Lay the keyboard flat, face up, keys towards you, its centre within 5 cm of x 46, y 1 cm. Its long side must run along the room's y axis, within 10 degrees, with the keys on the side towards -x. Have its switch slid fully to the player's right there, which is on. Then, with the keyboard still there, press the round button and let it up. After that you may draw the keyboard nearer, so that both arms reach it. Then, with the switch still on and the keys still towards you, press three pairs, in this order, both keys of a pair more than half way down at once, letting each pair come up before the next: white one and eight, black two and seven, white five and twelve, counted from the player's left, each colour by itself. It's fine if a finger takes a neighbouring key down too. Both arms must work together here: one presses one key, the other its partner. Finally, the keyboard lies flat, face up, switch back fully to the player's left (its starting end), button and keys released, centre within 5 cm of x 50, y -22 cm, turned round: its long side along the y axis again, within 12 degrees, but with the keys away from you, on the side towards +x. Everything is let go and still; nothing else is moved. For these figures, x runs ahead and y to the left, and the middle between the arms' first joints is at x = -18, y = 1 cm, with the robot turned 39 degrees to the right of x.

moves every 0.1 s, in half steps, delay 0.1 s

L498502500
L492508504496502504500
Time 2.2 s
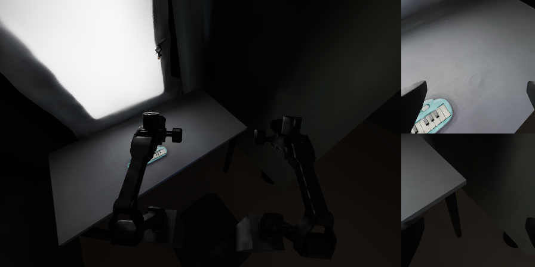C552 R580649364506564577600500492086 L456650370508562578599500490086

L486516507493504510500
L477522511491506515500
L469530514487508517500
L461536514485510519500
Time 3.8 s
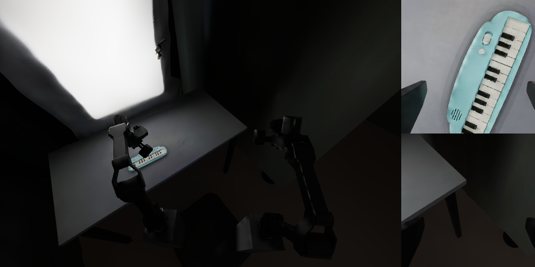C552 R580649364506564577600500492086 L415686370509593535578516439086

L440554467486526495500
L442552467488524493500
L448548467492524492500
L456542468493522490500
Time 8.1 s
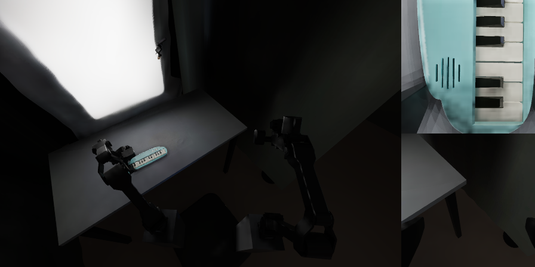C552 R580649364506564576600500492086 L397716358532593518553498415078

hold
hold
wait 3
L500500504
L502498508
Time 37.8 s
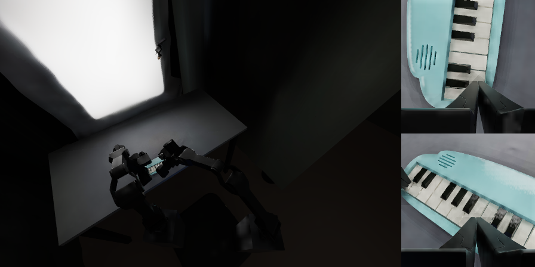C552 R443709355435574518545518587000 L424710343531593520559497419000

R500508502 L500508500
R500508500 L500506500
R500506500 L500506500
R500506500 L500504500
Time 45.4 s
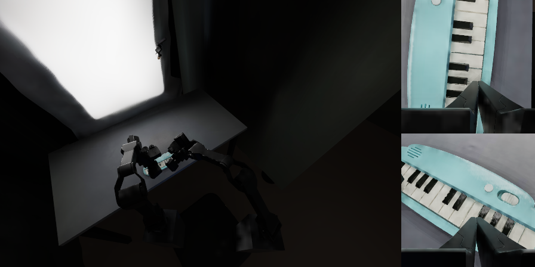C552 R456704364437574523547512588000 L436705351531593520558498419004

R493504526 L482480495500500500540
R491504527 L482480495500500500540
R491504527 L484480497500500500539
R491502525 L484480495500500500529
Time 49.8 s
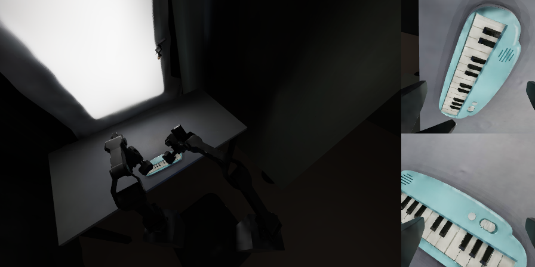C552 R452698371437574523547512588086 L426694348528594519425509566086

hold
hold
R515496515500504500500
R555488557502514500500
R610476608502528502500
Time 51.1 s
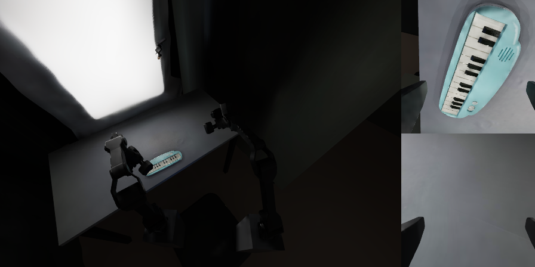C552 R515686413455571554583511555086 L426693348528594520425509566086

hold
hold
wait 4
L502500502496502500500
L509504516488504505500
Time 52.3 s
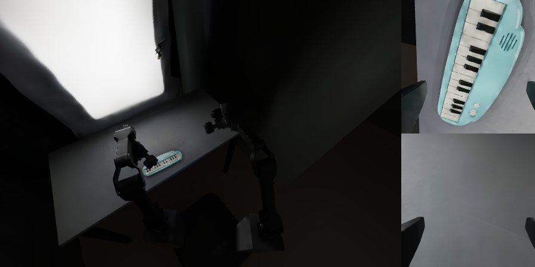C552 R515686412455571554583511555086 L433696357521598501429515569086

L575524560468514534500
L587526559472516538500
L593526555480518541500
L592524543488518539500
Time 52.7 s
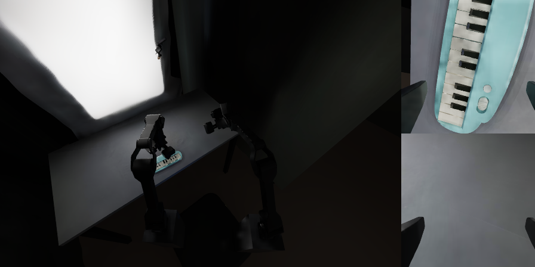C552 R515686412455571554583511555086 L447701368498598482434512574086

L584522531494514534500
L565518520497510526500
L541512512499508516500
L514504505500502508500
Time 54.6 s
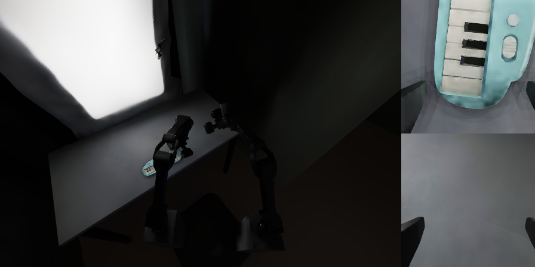C552 R515686412455571554583511555086 L463712374472593478440501580086

L496510500
L496508498
L496506498
L494508498
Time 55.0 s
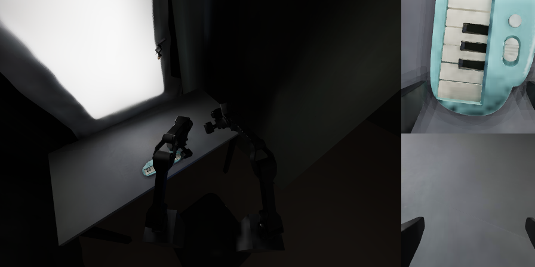C552 R515686412455571554583511555086 L462714374472593478440501580086

L494508498
L494506496
L492504496
L492502496
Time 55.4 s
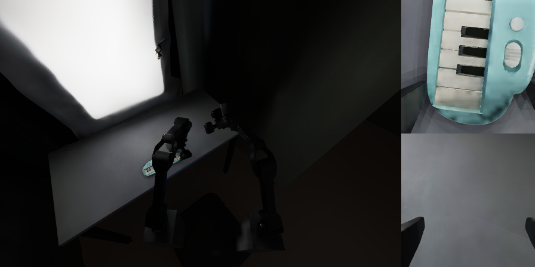C552 R515686412455571554583511555086 L461715373472593478440501580086

L492502496
L492502496
L494502496
L498500498500500500460
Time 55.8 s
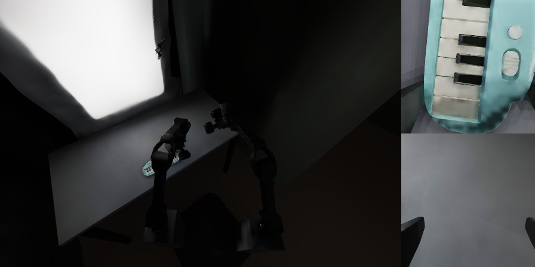C552 R515686412455571554583511555086 L459715373472593478440501580086

L500500500500500500460
L500500500500500500460
L500500500500500500460
L500500500500500500460
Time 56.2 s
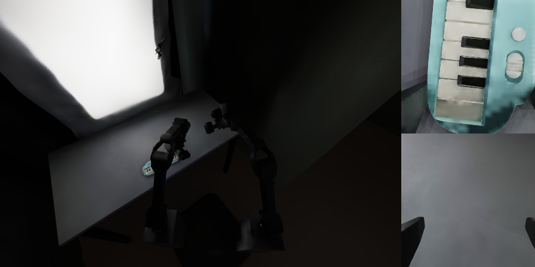C552 R515686412455571554583511555086 L459715373472593478440501580079

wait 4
L498500504500506500490
L496498506500512500490
L497498510500518502490
L495500514500520502490
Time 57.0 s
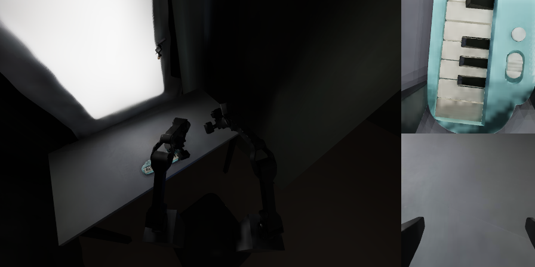C552 R515686412455571554583511555086 L458715373471593479444501583079

L493498520500528502490
L491498523500534502490
L491496525500538502490
L491498525498538502490
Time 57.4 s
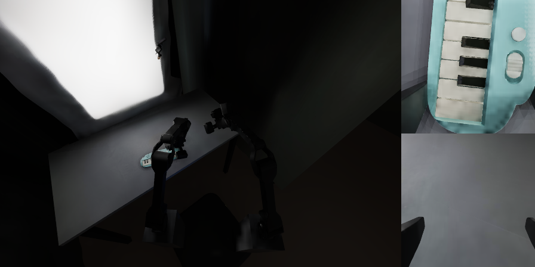C552 R515686412455571554583511555086 L457715377467593486462501592079

L493496524500538502490
L493496524500538502490
L491498525500538502490
L491498527500538502490
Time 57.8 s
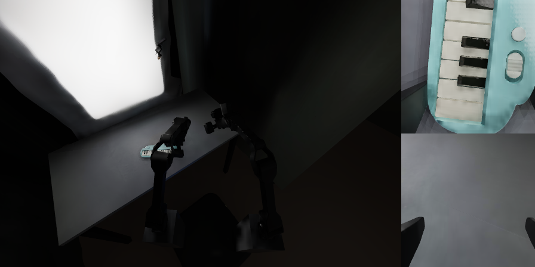C552 R515686412455571554583511555086 L456715382464593495488501599079

L491498525500536502490
L491498525500536502490
L491498525500538502490
L491498525502538504490
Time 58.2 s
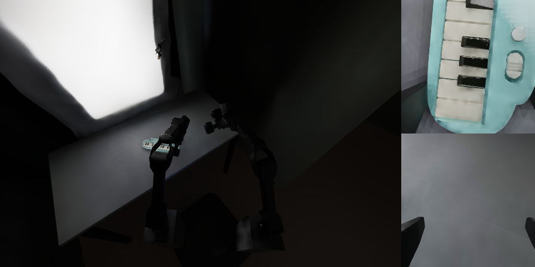C552 R515686412455571554583511555086 L454715387464593504513501599079

L493498524502538504490
L491498525500538502490
L491498525500538502490
L491500527500536502490
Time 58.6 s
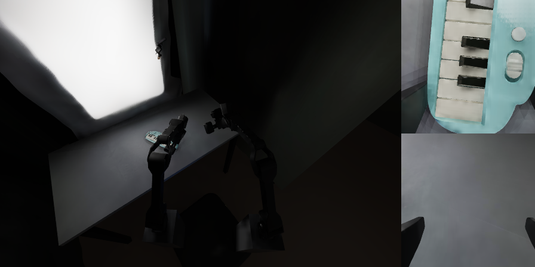C552 R515686412455571554583511555086 L452715391466593514539501592079

L493498526500536502490
L493498524502538502460
L491500525502538502460
L493500524500538502467
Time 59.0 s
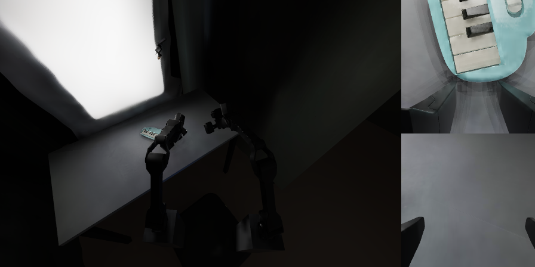C552 R515686412455571554583511555086 L451714397471593523562500579024

L495498524500538502486
L493500524500538502500
L493500524500536502500
L493500524502536502500
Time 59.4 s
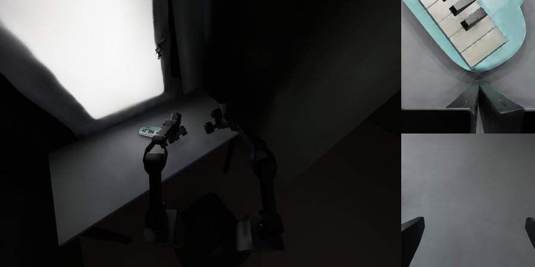C552 R515686412455571554583511555086 L450714402478593530580500560000

L493500524502538502500
L493500524500538502500
L493498522498538506500
L493498524500538506500
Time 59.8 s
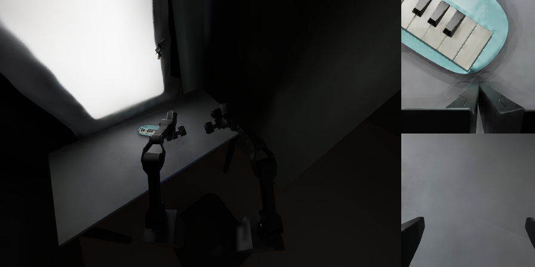C552 R515686412455571554583511555086 L448714406486592536593500537000

L495498522500536506500
L493496524500536506500
L495498522500538508500
L495498522500538508500
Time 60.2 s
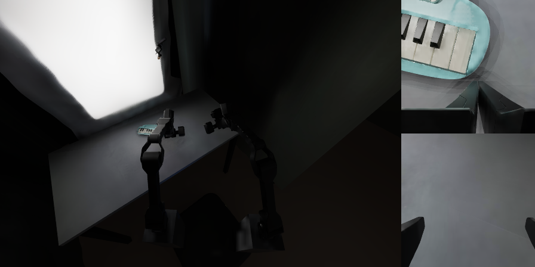C552 R515686412455571554583511555086 L447714411492592539599503513000

L495498522500538506500
L493498524502536506500
L495496524502536506500
L495496522502536506500
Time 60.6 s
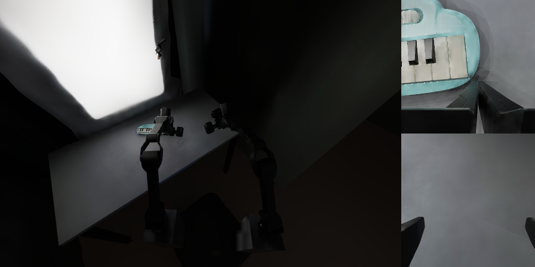C552 R515686412455571554583511555086 L446713416500591541599506487000

L493496522502536506500
L495498522502538506500
L495498522504538506500
L495500520504538506500
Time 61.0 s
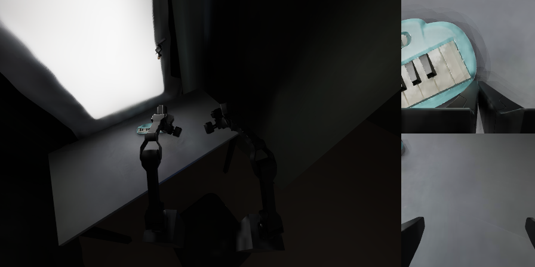C552 R515686412455571554583511555086 L444713420508590542592510462000

L493500520504536506500
L495500520502536506500
L495500518502532504500
L495502514502526504500
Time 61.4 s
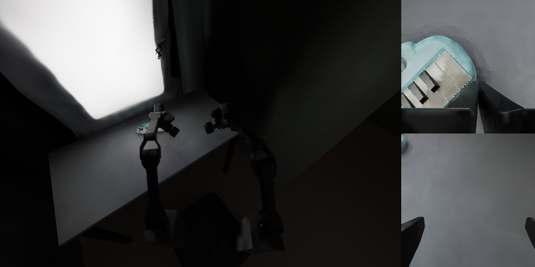C552 R515686412455571554583511555086 L443712425516589542579514441000

L499502510502518502500
L498504506500512502500
L500504504500508500500
L498502502500506500500
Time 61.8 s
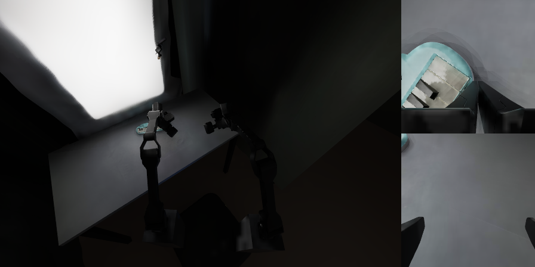C552 R515686412455571554583511555086 L443713427520589541572515432000

L500500502500504500540
L500502500500500500540
L500500500500500500540
L500502500500500500540
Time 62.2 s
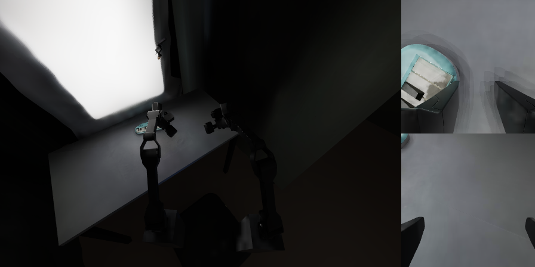C552 R515686412455571554583511555086 L443713427521589540570515430039

L500500500500500500539
L498502500500500500529
L500500500500500500507
hold
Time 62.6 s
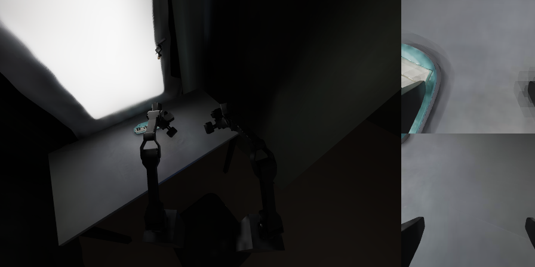C552 R515686412455571554583511555086 L442713427521589540570515430088

hold
hold
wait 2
L498490496
L497482490
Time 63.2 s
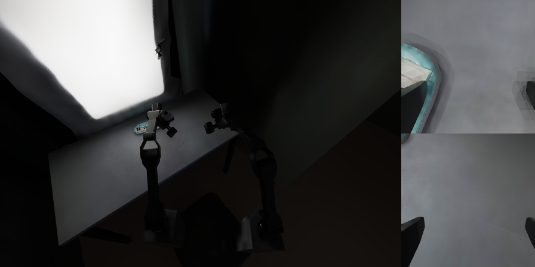C552 R515686412455571554583511555086 L442713427521589540570515430086

L495476488
L495478488
L497476486
L495476486
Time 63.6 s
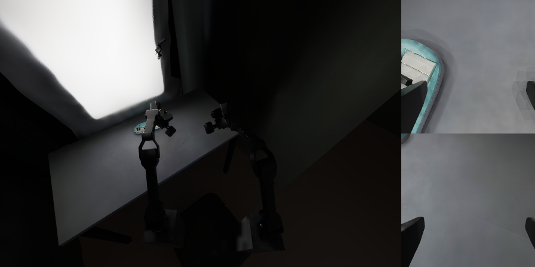C552 R515686412455571554583511555086 L441709425521589540571515431086

L497480484
L495482482
L497482482
L497482482
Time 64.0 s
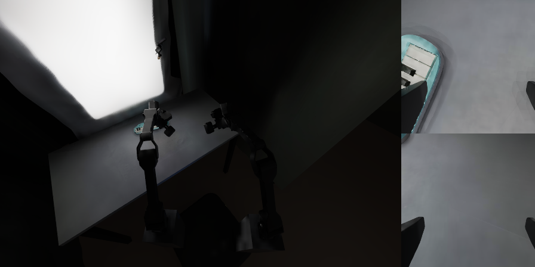C552 R515686412455571554583511555086 L441704422521589540571515431086

L497482480
L497482480
L497484480
L497482480
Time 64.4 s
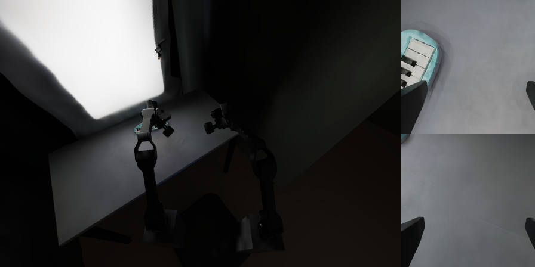C552 R515686412455571554583511555086 L440701418521589540571515431086

L497484480
L497482482
L499490488
L500496496
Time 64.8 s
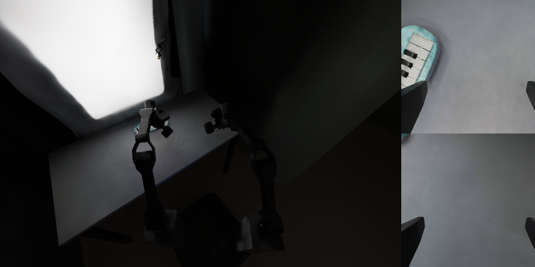C552 R515686412455571554583511555086 L439697414521589541571515431086

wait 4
L498500502500498500500
L495506512504492500500
L489510523508482498500
L482516533512472495500
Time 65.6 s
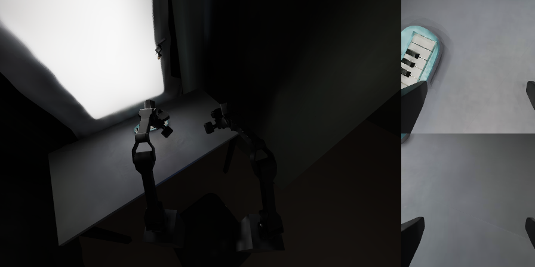C552 R515686412455571554583511555086 L439698416520588543573516433086

L476514541516464493500
L472516546520460491500
L470518546523456489500
L468516546525454485500
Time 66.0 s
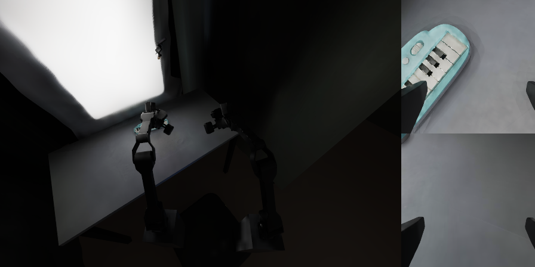C552 R515686412455571554583511555086 L434702425509581558589519459086

L468510542527454483500
L470502538529456480500
L472504530529460480500
L475500525529464478500
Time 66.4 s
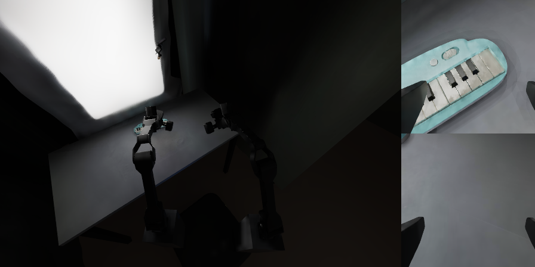C552 R515686412455571554583511555086 L429703432499569572598514488086

L477498519527468479500
L483498511523474483500
L484498507517480487500
L492500502510488491500
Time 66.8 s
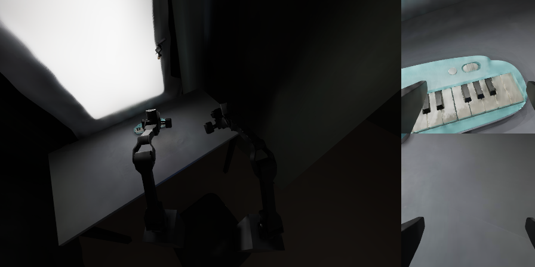C552 R515686412455571554583511555086 L424703435490557582599502511086

L496498502504496496500
hold
hold
hold
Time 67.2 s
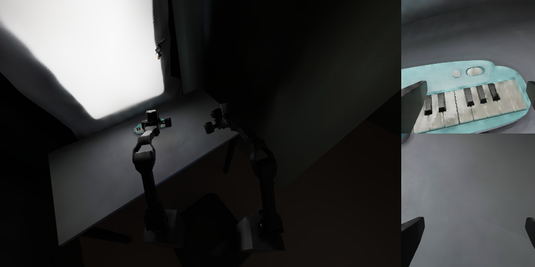C552 R515686412455571554583511555086 L424703436488554583599500514086

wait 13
L499500510500500500460
L497502522502500500460
L496502528502500500460
L496502528502500500460
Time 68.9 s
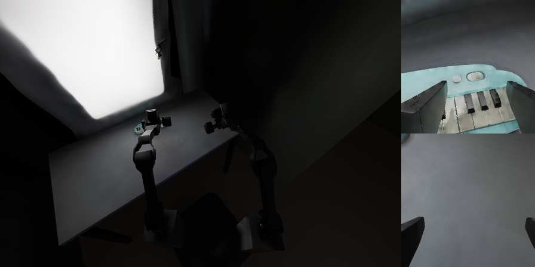C552 R515686412455571554583511555086 L423703439488554583599500515040

L496500528500500500472
L496500528500498500485
L496500528
L496500528502500502500
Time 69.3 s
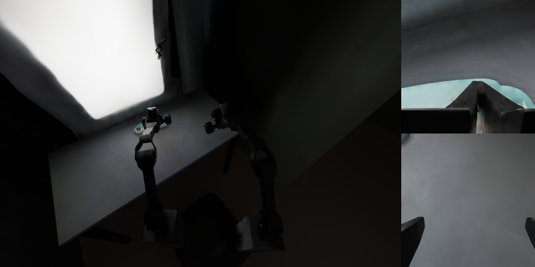C552 R515686412455571554583511555086 L422704444488554583599500515000

L498500528
L496500528
L496502528
L496502528502500500500
